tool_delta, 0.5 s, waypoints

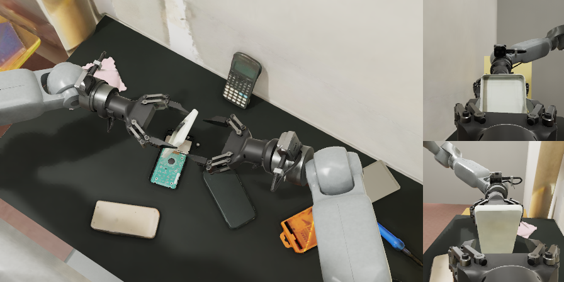R -32 877 360, -85 38 37, 40 0 92, 89. L -63 861 369, 91 -9 -40, -40 0 -92, 81. Camera 1117, 0 93 37, 100 0 0

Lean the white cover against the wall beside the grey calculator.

R498498553502501500501 L500498501500500500482
